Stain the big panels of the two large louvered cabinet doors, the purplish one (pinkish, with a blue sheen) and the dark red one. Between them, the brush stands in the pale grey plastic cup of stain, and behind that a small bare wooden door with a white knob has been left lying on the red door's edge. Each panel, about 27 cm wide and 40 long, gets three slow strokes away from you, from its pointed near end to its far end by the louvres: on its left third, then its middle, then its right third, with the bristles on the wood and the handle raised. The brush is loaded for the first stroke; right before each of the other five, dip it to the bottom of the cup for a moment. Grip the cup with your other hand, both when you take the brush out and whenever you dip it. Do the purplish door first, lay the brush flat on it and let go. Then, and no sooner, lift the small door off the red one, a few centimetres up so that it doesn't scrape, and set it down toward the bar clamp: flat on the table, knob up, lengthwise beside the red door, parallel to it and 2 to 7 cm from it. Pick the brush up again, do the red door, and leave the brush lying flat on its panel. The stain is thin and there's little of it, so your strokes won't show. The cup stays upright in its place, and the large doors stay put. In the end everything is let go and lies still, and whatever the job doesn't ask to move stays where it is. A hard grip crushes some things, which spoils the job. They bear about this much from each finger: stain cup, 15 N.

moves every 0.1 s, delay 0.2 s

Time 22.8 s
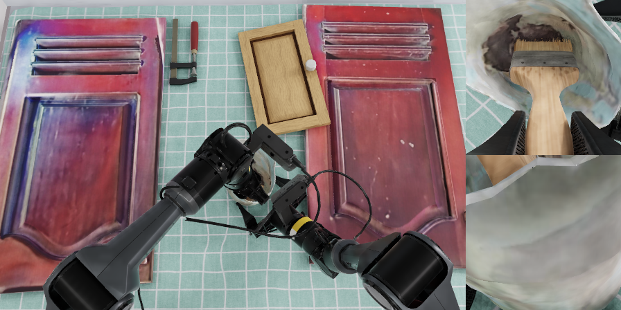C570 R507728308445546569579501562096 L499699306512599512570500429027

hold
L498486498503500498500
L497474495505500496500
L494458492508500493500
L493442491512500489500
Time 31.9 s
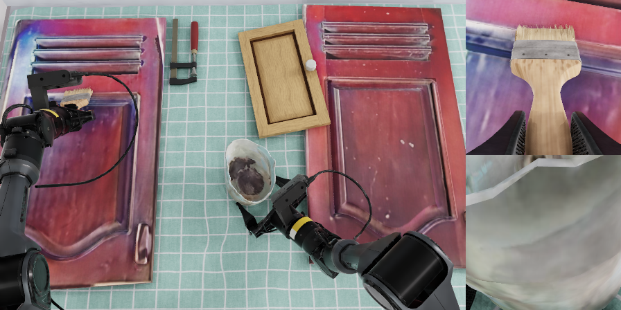C570 R507728308445546569579501562096 L406704347491584554599500516027

L503505497
L503504497
L503504497
L502503498
L501503498
L500502499
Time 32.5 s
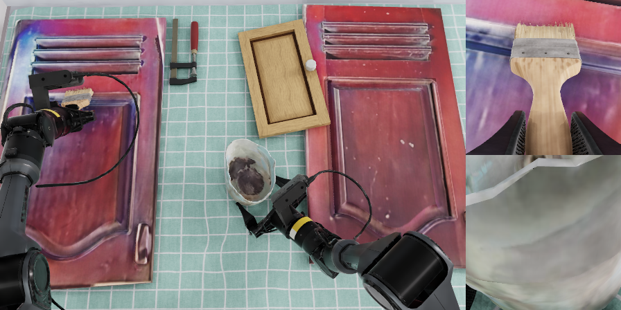C570 R507728308445546569579501562096 L407704346492584553599500515027

hold
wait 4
L500500500500500500506
hold
L502489494501501501500
L504477488
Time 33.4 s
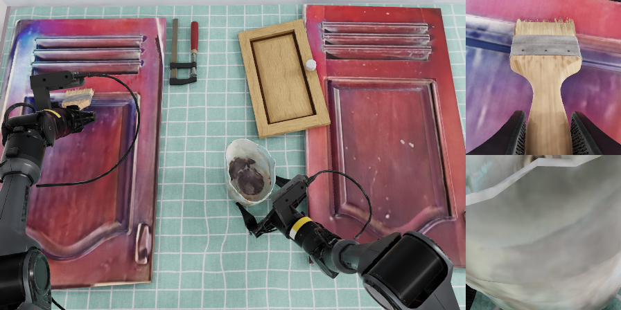C570 R507728308445546569579501562096 L407705346492585552599500515027

L522467482502505501500
L538459480503509500500
L559458477502515500500
L570461473501518500500
L574464467500520500500
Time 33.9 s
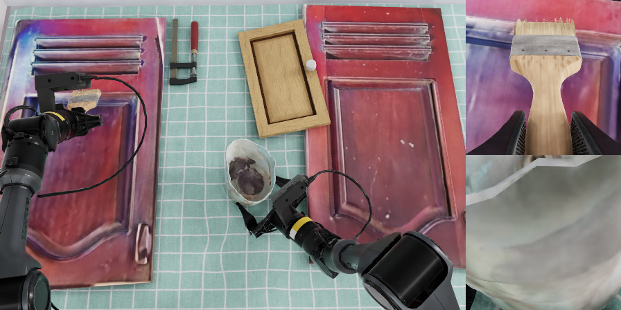C570 R507728308445546569579501562096 L418694340496585553600501506027

L573465462500520500500
L568466456500520500500
L564467452501520500500
L557469447501521500500
L552471444500520500500
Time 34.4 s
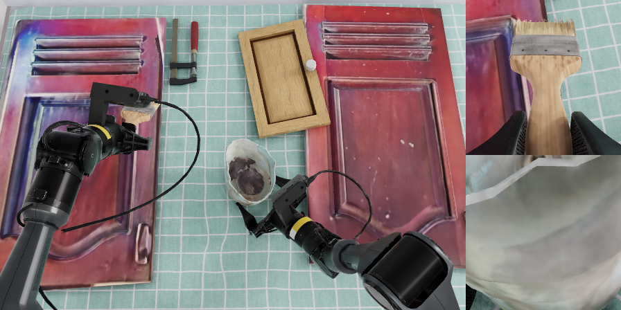C570 R507728308445546569579501562096 L449681324512585551597501475027

L547474444499520500500
L545477445498520501500
L548482456498521502500
L553484466498521501500
L553484480500518500500
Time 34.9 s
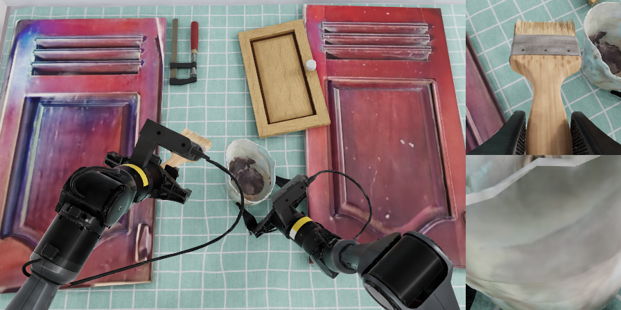C570 R507728308445546569579501562096 L470672301526587541585500447027

L551487490502515499500
L529495492499509501500
L508501491496504504500
L501510499493501507500
L505517508492500508500
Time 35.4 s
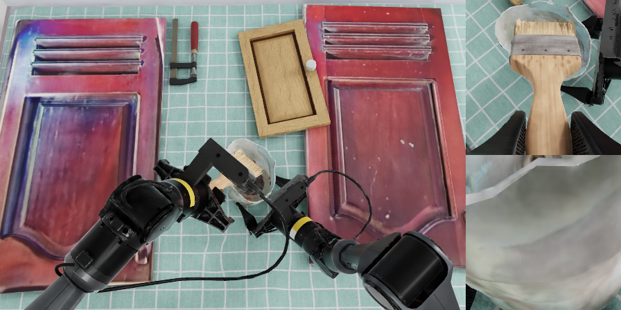C570 R507728308445546569579501562096 L486670294531589533573500431027

L513524517492500508500
L517528521493501507500
L517531519494501506500
L516532516494502506500
L515532516494501506500
